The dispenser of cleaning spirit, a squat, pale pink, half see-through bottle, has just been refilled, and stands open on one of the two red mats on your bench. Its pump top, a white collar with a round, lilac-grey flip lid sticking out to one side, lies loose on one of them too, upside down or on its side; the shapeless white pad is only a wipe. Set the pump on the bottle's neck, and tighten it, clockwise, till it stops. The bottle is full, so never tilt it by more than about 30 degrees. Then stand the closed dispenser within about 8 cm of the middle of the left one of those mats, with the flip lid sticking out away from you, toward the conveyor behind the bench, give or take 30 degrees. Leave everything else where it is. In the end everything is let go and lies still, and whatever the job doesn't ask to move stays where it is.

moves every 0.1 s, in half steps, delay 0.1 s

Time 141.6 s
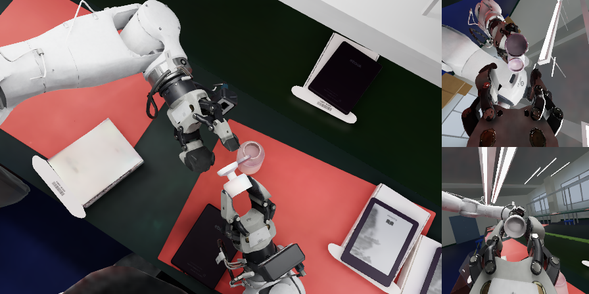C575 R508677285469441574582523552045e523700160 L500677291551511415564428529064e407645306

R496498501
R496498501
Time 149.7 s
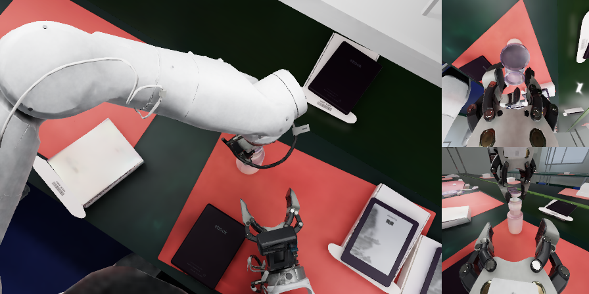C575 R524721289477499597597502523094e527698152 L518719307499600503585500553040e451613303

L500514500
L499512498
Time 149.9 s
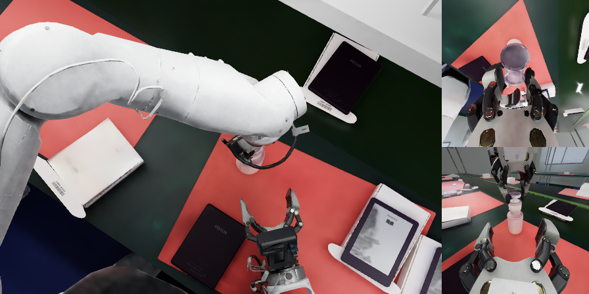C575 R524721289477499597597502523094e527698152 L518720308499600503585500553040e451613303

L501506497
L501504497
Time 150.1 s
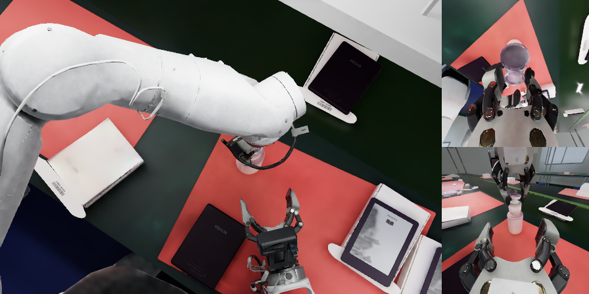C575 R524721289477499597597502523094e527698152 L518721308499600503585500553040e451614303

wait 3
L500502500500500500514
L500502500500500500513
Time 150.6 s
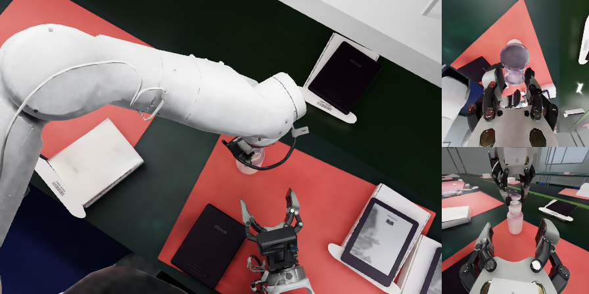C575 R524721289477499597597502523094e527698152 L518721307499600503585500553040e452614303

L500500500500500500510
hold
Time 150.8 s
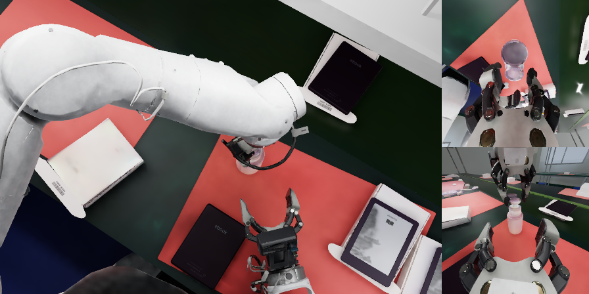C575 R524721289477499597597502523094e527698152 L518721307499600503585500553050e452614303

hold
hold
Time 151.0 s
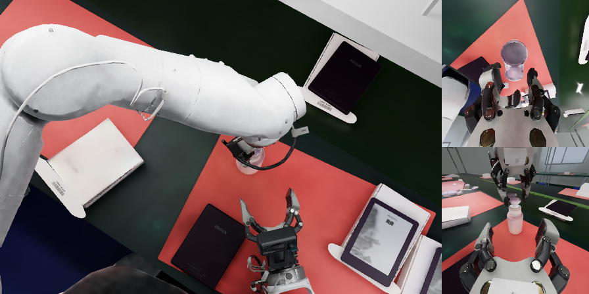C575 R524721289477499597597502523094e527698152 L518721307499600503585500553050e452614303

hold
L500508500
L500514500
L499518498497500499500
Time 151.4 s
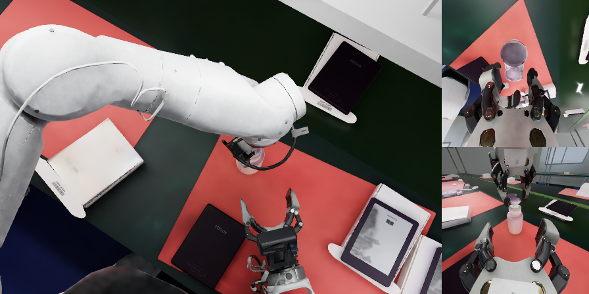C575 R524721289477499597597502523094e527698152 L518722307499600503585500552050e452615303

L500510500
L498508501
